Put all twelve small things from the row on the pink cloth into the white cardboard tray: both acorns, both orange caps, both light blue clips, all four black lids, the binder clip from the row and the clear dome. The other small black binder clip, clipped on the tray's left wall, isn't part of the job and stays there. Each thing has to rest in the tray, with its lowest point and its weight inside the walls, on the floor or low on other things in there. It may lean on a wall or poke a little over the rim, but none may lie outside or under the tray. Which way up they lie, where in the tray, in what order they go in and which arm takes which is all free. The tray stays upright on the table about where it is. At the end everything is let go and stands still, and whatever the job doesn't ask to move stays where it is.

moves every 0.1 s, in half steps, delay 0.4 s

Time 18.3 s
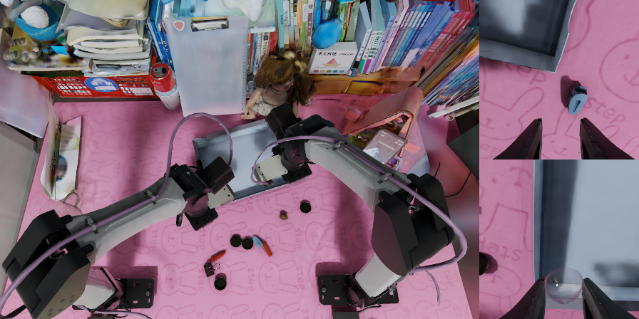C568 R536686319499600503464497593026 L475689287497600498551500414026

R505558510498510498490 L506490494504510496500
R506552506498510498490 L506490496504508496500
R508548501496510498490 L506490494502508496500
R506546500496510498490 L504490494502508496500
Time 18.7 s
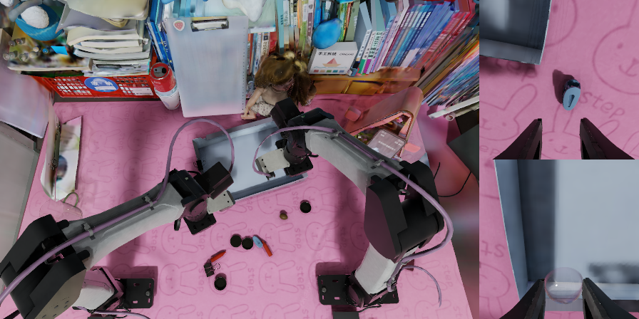C568 R537690322500600501467499594026 L475689285498600499546500411026

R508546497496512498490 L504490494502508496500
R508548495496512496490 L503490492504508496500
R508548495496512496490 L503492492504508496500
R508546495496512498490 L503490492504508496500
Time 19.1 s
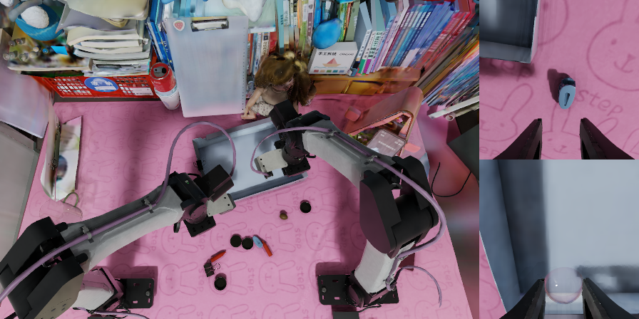C568 R537693323499600502470498595026 L475690284498600499543500410026

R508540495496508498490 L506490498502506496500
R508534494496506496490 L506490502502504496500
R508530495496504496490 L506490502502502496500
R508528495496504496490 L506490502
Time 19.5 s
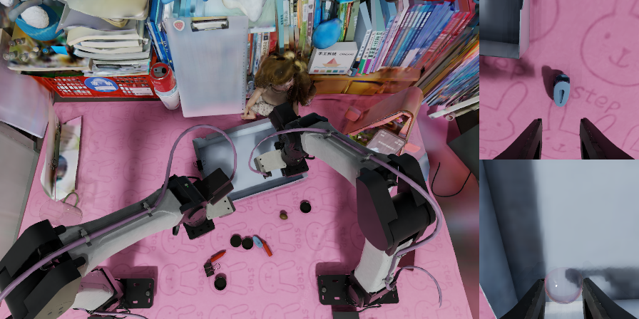C568 R537696323499600502474498597026 L474690283497600499541500409026

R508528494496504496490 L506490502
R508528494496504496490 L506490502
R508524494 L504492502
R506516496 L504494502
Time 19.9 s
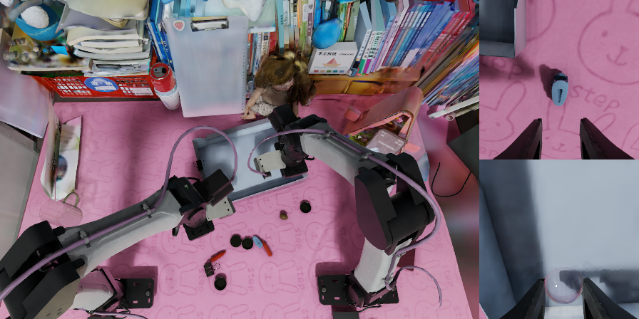C568 R537697323499600502475498597026 L474690282497600499540500408026

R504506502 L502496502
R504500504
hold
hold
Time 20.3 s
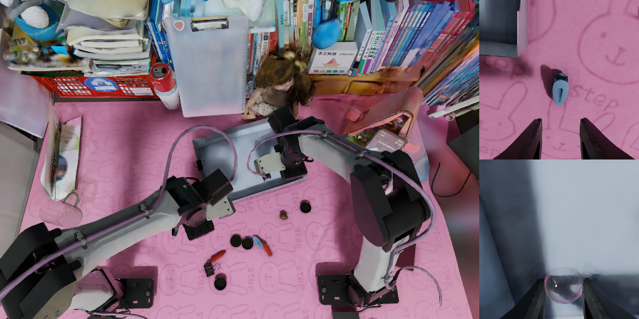C568 R538700322500600500477500597026 L475689283499600500539500408026

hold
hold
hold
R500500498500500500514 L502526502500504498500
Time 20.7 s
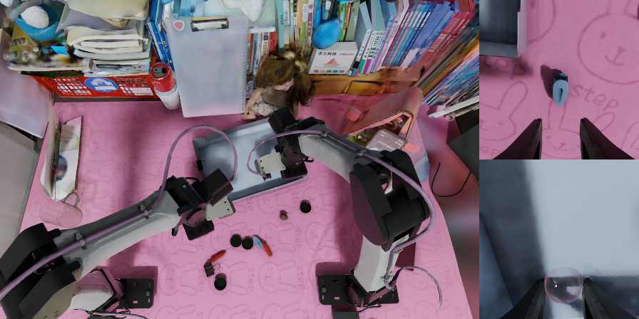C568 R538701323501600500477500597026 L475689283499600500539500408026

R500500498500500500511 L504554504500508498500
R500494498500500500508 L502574502500508500500
R500488500 L498586498496506502500
R498474500 L498564498
R498460500 L500540498
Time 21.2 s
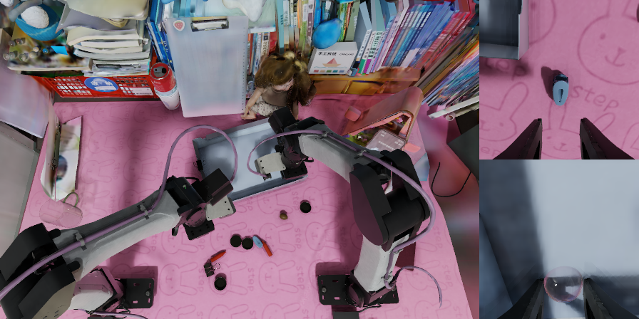C568 R538701323501600500477500597033 L475689283500600501538501408026

R498450500500504502500 L502522498
R498440502502510502500 L496520494
R498438500504526502507 L492520493
R500434496504540504507 L491520491
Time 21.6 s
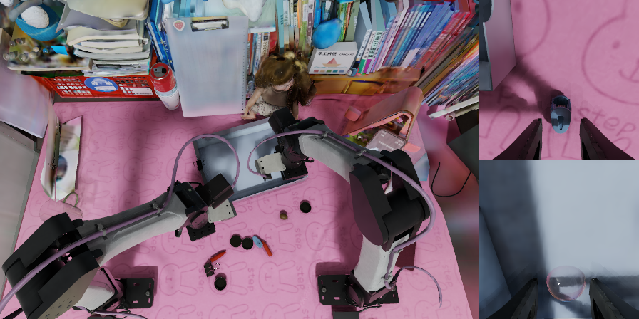C568 R538700322501600499477501597037 L475698283499600500535501406026

R500436494504550504505 L491520491
R499440492504556504500 L494514492
R499448490504558504500 L496506496498500500480
R499454488506560504500 L500502498500500500480
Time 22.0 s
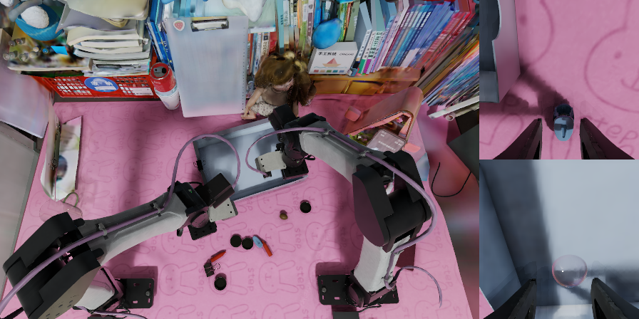C568 R539697321502600498483503599041 L476698284501600501535501406026

R499460488506560504500 L498498500500500500491
R501466484504560504500 L498494500500500500492
R501472484502556502500 L498476500500500500492
R499474486502550502500 L500464500
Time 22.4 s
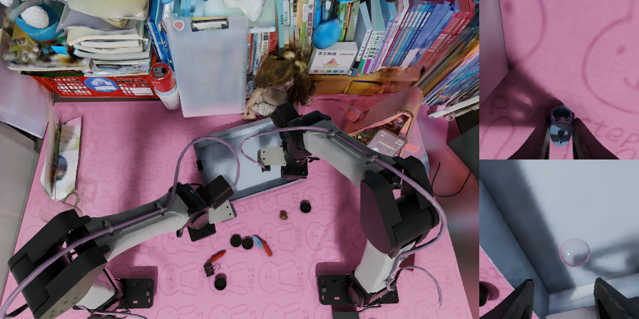C568 R539692320502600498509502600044 L475700283499600499535500406015

R497474490504542502500 L500454502
R497472492504530504500 L504454504
R498474494504518504500 L506454506
R496474496504510504500 L504458504
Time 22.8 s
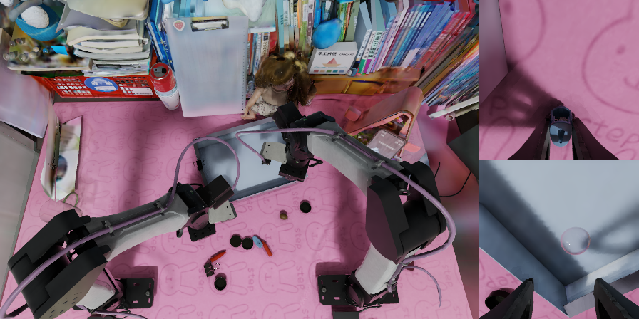C568 R540690318502600498539501592044 L475700282498600499535499406015

R496476496504504504500 L502458504
R496476496 L504458506
R496476496 L504458506
R496480496 L504458506
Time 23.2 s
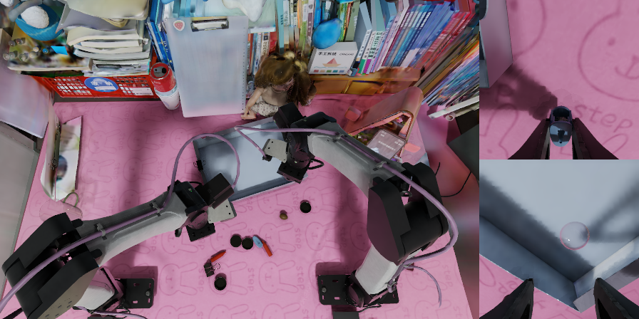C568 R541690318502600498550501587044 L475696282498600498535499406015

R496488498 L504462504
R498498496 L504468504
R498502498 L504472506
L504476506
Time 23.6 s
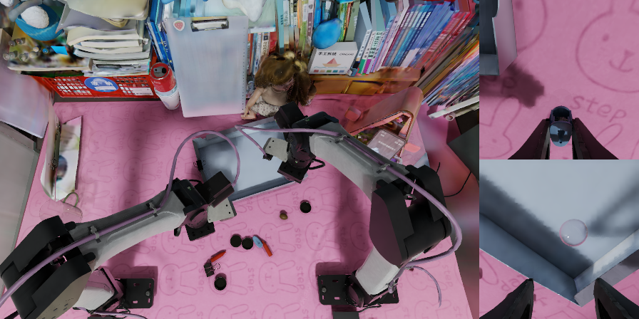C568 R541687318501600500551499586044 L475693282498600498535499406015

L506476508504500496490
L506480506504500496490
L502488504
L500496500
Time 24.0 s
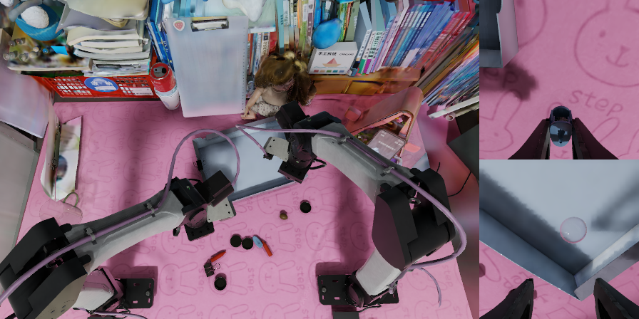C568 R541687317500600500551500586044 L475692282498600498535499406015

hold
hold
hold
hold
